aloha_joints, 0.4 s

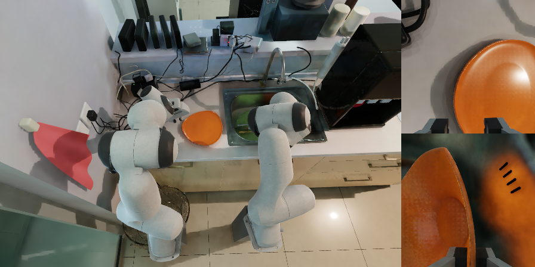R joints 11 46 -44 -126 -41 189 91, 510 -554 -42, 22 -50 -84, -41 -83 38, 5. L joints -25 11 19 -130 -41 136 68, 527 146 103, 1 -41 -91, 2 -91 41, 28. Camera -143 48 1095, 50 -2 -87, -9 -100 -2
[-0.429, 0.198, 0.328, -2.262, -0.717, 2.366, 1.194, 0.36, 0.187, 0.801, -0.760, -2.200, -0.713, 3.291, 1.589, 0.07]

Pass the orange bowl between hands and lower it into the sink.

[-0.430, 0.220, 0.316, -2.270, -0.752, 2.395, 1.212, 0.36, 0.189, 0.799, -0.763, -2.201, -0.713, 3.292, 1.589, 0.52]
